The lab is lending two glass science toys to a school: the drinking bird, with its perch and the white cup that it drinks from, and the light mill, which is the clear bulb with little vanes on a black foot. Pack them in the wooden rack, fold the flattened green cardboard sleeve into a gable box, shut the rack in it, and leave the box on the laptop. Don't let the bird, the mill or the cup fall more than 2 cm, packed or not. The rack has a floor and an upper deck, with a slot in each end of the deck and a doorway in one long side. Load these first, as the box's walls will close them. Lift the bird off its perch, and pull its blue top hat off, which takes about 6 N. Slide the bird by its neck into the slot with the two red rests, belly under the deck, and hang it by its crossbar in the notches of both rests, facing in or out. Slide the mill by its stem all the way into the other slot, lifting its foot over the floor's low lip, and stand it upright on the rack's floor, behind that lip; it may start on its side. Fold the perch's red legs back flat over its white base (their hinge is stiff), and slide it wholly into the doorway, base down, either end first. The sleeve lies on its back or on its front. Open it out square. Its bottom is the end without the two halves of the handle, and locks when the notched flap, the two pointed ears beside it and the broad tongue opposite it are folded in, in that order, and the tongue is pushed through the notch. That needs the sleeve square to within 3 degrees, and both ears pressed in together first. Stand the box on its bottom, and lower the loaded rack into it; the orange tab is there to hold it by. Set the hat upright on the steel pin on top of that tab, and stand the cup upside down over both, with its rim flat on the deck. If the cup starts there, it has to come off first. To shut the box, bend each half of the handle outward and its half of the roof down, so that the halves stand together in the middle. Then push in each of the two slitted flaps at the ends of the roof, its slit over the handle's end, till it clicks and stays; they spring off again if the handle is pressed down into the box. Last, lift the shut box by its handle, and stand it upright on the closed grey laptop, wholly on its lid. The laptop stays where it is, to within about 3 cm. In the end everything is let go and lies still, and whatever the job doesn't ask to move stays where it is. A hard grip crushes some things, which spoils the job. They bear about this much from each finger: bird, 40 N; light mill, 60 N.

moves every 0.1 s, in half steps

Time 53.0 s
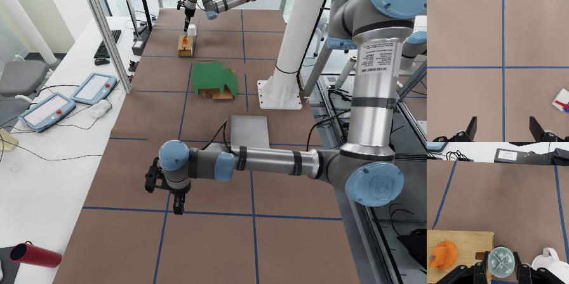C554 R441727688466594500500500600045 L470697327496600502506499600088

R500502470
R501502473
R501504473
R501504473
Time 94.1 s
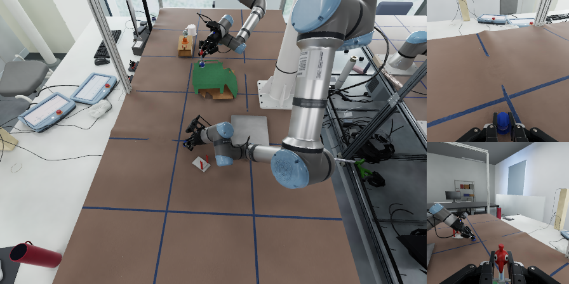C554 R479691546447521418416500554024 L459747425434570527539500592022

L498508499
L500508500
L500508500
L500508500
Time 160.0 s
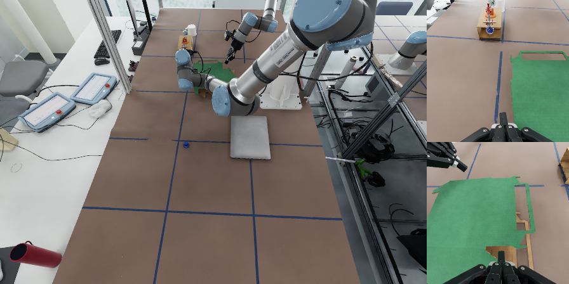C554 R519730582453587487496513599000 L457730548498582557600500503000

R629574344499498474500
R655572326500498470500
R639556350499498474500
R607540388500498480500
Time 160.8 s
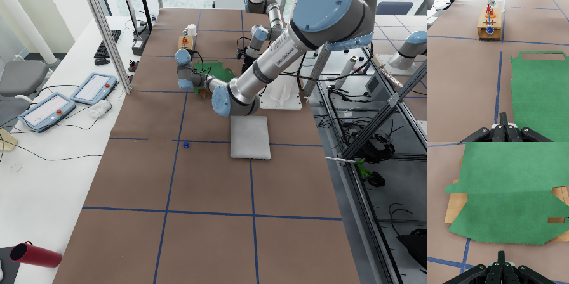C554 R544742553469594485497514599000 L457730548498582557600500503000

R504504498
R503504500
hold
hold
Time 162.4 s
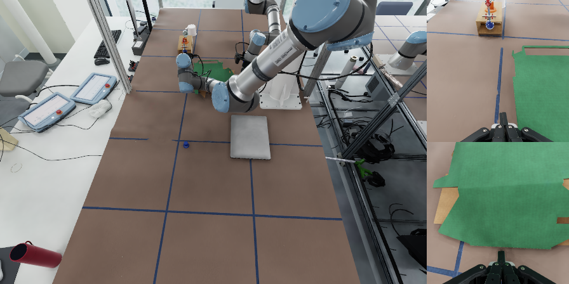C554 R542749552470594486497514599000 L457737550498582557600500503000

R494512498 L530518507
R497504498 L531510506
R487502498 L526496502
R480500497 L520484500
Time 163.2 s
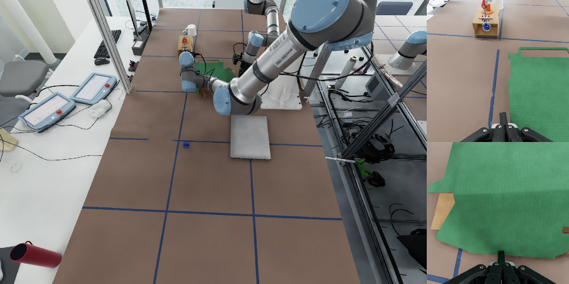C554 R539750552470594485497514599000 L461735551498582557600500504000

R470500500 L510478497498494499500
R500500500 L500500500500500500500
R500500500 L500500500
R509492502 L500504500
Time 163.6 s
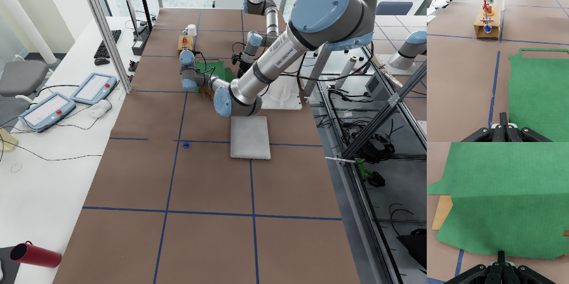C554 R538750551470594485497515599000 L461733551497582557600500505000

R510490503 L500504500
R509488502
R507490500
R504494501
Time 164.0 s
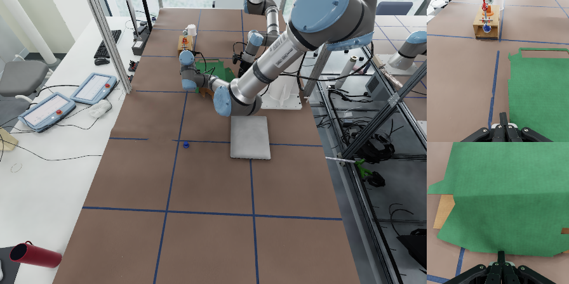C554 R538749551469594486497514599000 L461733551497582557600500504000

R503496502
hold
hold
hold
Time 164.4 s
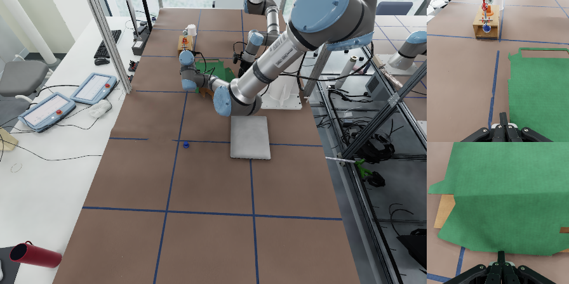C554 R539749552469594486497514599000 L461734551498582557600500504000

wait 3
R501502498499498492500 L497512500
R504504498499498482500 L493522500
R504506498500496477500 L490528500
R504506498500496470500 L493524500
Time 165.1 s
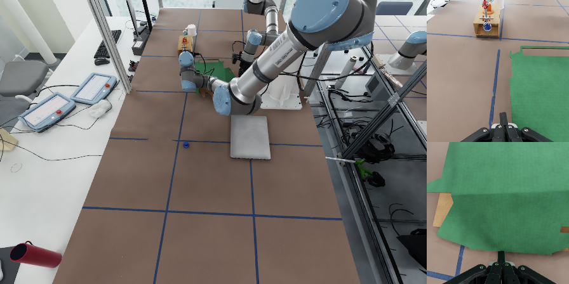C554 R539749552475596485497514599000 L460735551498582557600500504000

R506508499502496464500 L494518501
R507508500501494458500 L499512502
R508508499501494456500 L502508501
R506506499501496466500 L510504503
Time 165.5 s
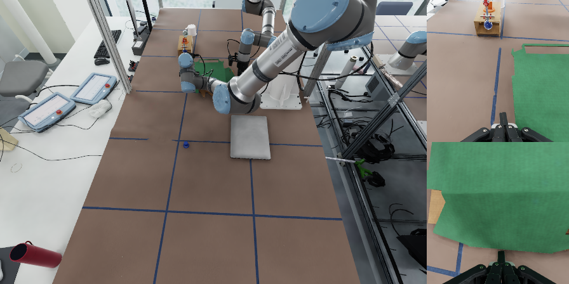C554 R540750552491599486497514599000 L459737551497582557600500504000

R504502498501498476500 L520504503
R493500500500498487500 L520492503
R481500498500500493500 L519482502
R481500498 L513484500498498499500
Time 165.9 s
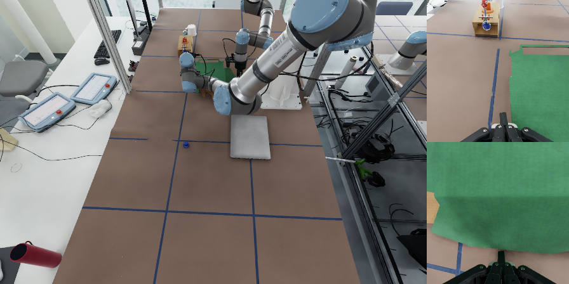C554 R540750552499599486498514599000 L461736551497582557600501504000

R476500499 L511478498
R474500498 L511478498498496499500
R476500499 L510480497
R472502501 L510480497498496499500
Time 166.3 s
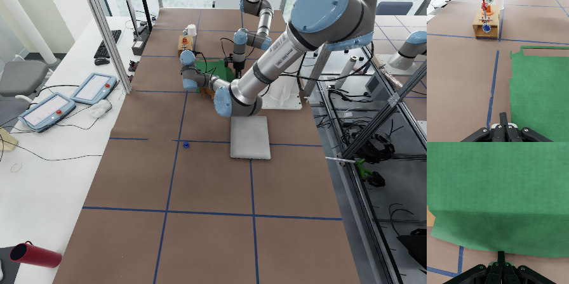C554 R538750551499599486498514599000 L462733551497582557600500505000

R472502501 L510482497498494499500
R472502501 L511484498498494499500
R473500499500500507500 L511484498498494499500
R474500498499502514500 L513486500497494498500
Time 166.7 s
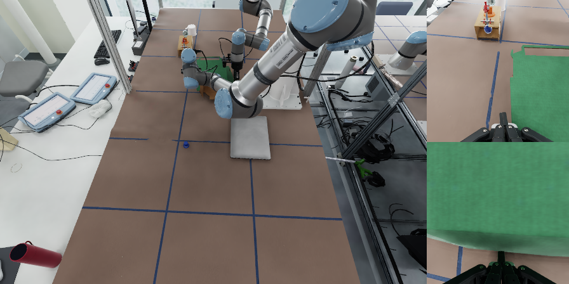C554 R535750552499599486498514599000 L462731551496583556600500507000

R474498498498502519500 L513490500496494499500
R477498497500502520500 L513492500496494499500
R481498498500502520500 L513494500497494500500
R481498498500502520500 L513494500498494499500
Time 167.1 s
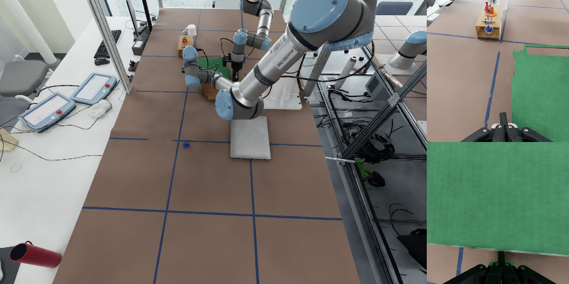C554 R532750551492599486498514599000 L463730551495583555600500509000

R483498499498502519500 L513496500
R486498499499502517500 L511496498498494499500
R486498499498502516500 L510498500
R488498499499502514500 L510498500
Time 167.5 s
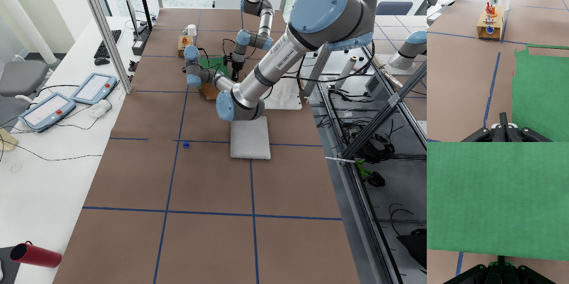C554 R530750552483598486497514599000 L464729551493584555599500512000

R490498500499502512500 L508500499498496499500
R491498498500502510500 L508500499
R491498498500502510500 L508500499497496498500
R491498498500502510500 L508500499
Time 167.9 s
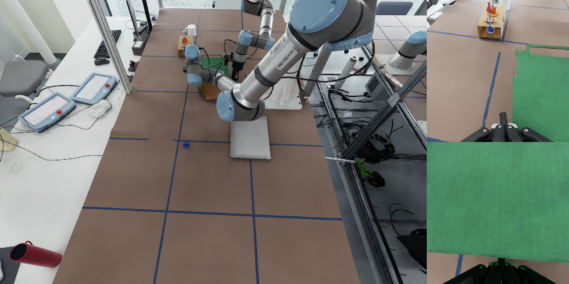C554 R529750552479597486498514599000 L465728551493584554599500513000

R491498498500502510500 L508500499497496498500
R490498500499502512500 L508500499
R488498499499502512500 L508500499497496500500
R488498499499502512500 L508502499497494500500
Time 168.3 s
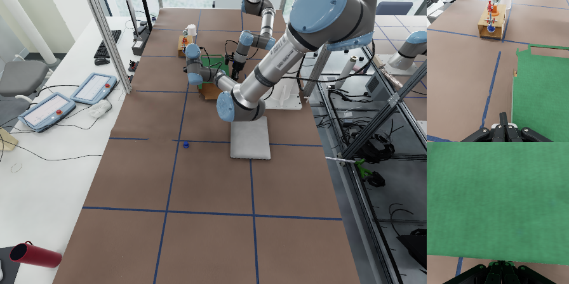C554 R528750552474596486498514599000 L465728551493584553599500515000

R488498499499502512500 L510502500
R491498498500500510500 L508502499
R494500498500500507500 L508502499
R496500499 L506502499
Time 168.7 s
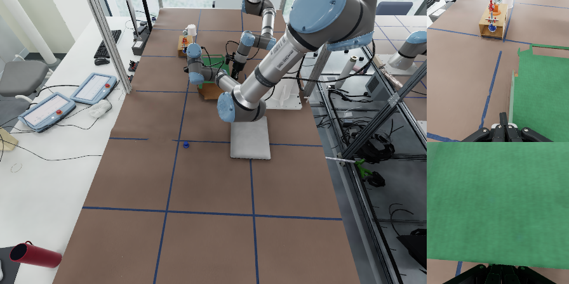C554 R527750551471595486498514599000 L466728551491585552599500516000

L506502499
L506502499
hold
hold
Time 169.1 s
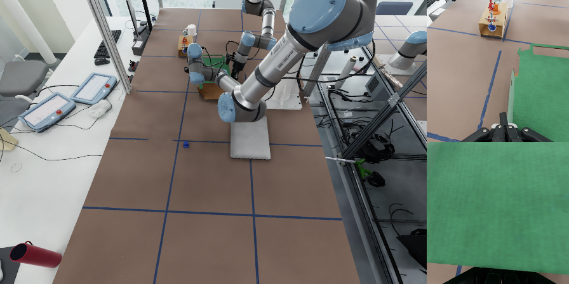C554 R527750551470594486498514599000 L467728551491585552599500517000

hold
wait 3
R503488500 L496496499
R507476500 L494494501
R510464500 L492492501
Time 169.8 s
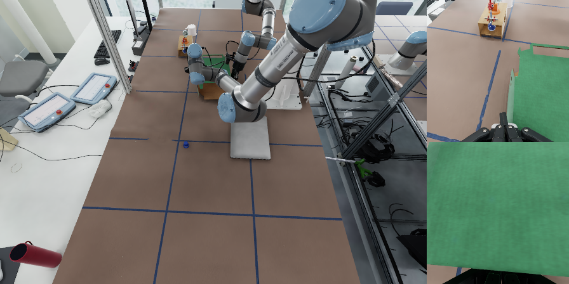C554 R527749551470594486497514599000 L467728551492585552599500517000

R513456500 L488488499
R514454501 L486486499
R514452501 L486486499
R514450501 L486486499
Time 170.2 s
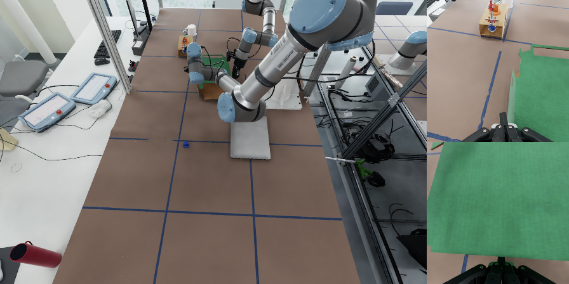C554 R528744551470594486497514599000 L466728551492585552599500516000

R513454500 L487486500
R510418500 L487462500
R507382500 L487438500
R496352499 L516406482514508501500
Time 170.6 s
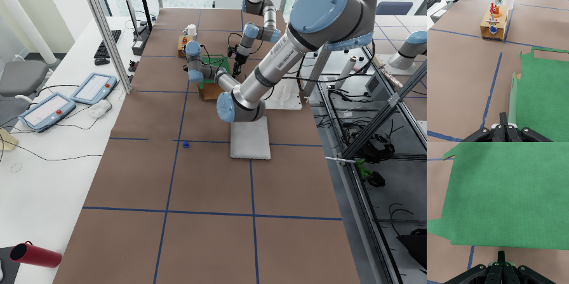C554 R530735552470594486497514599000 L465724551492585552599499516000

R483330499 L546384462528516503500
R476358499 L547404461526516502500
R474392501 L538430466520512503500
R476426499 L524456478513508502500
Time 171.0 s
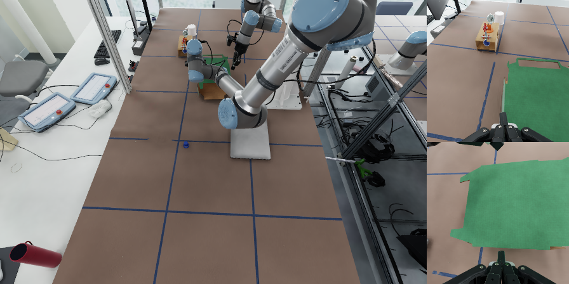C554 R528718552470594486497514599000 L470713547494580560599499511000

R477450500 L510476487507504500500
R478462499 L502486494
R481470498 L498492496
R483476499 L497496498
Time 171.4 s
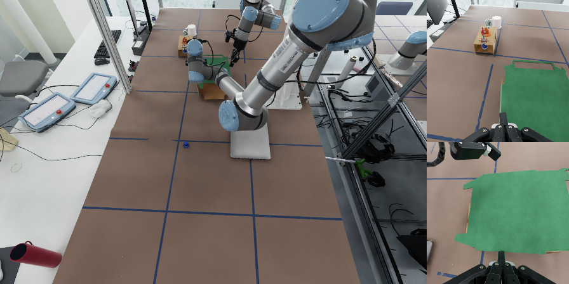C554 R525713552470594486497514599000 L471711546495578562600499509000

R484478498
R486480499
R487482498
R488484499
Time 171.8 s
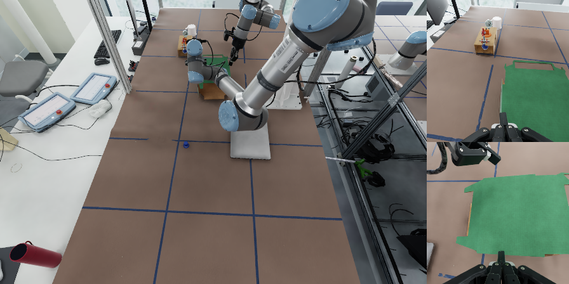C554 R523711552470594486497514599000 L471710546495578563600499509000

R488486499
R491486498
R491488498
R491488498
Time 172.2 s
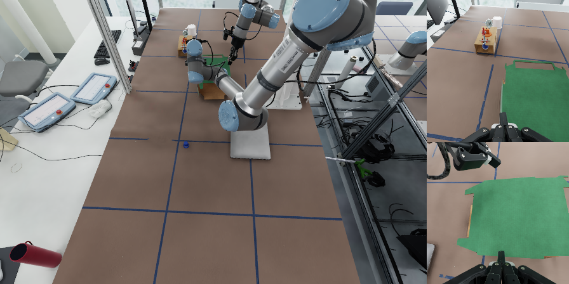C554 R522710552470594486497514599000 L471711546495578562600499509000

R493488500
R494488498
R494490498
R494490498
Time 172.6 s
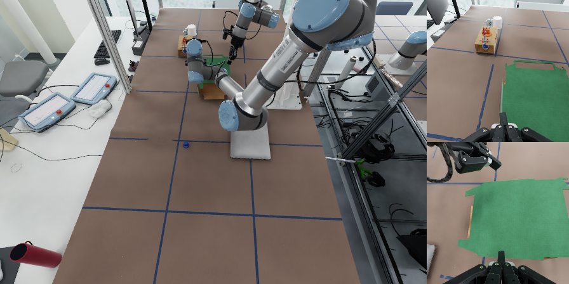C554 R522709552470594486497514599000 L471711546495578562600499509000

R494490498
R494490498
R494490498
R493490500
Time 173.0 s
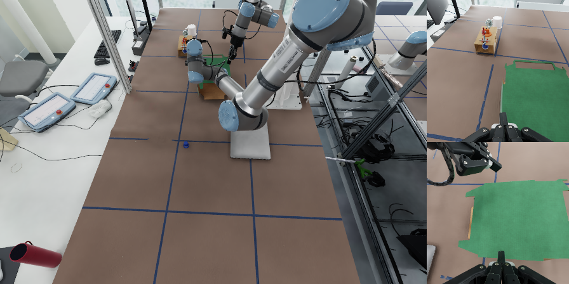C554 R521709551470594486497514599000 L471711546495578562600499509000

R493490500
R494490498
R496492499
R498494499
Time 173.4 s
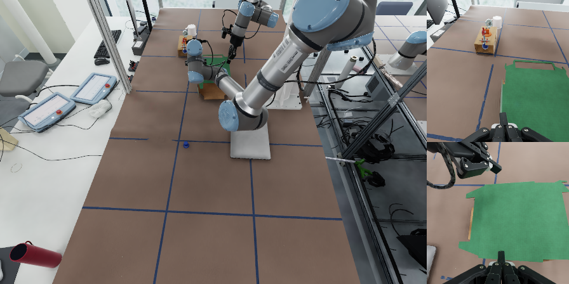C554 R520708551470594486497514599000 L471711546495578562600499509000

R498494499
R498496499
R498496499
hold
hold
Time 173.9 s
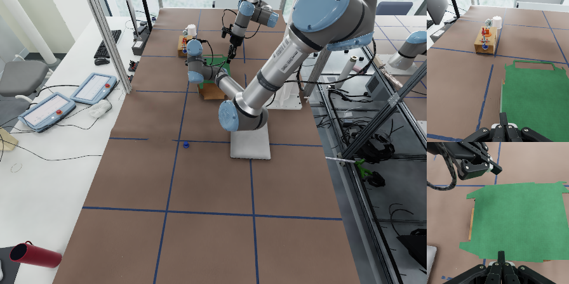C554 R520707551470594486497514599000 L471711546495578562600499509000

L516508489
L553528460506504502500
L604548423510508503500
L647560388518512503500
L668556374520512503500
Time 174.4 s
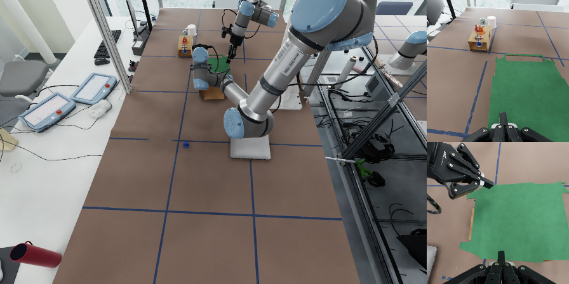C554 R520707551470594486497514599000 L481715539496576565600500506000

L651542387519510502500
L611524416514508501500
L568512446507504500500
L536506472
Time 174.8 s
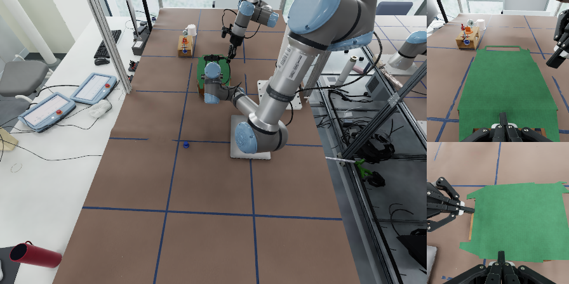C554 R520707551470594486497514599000 L496719528498571570600500503000

L518502486
L508502493
L502502497
hold
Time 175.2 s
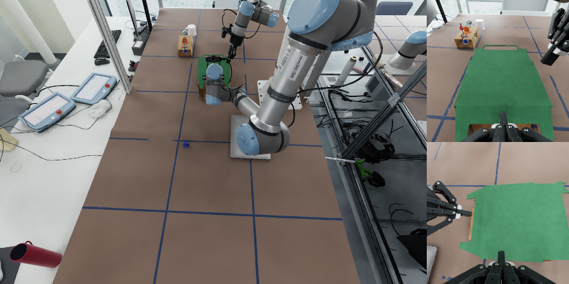C554 R520707551470594486497514599000 L498720526498571570600500502000

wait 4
R500504500501494498500
R496506499503488500500
R493510500504480498500
R487514500506472499500
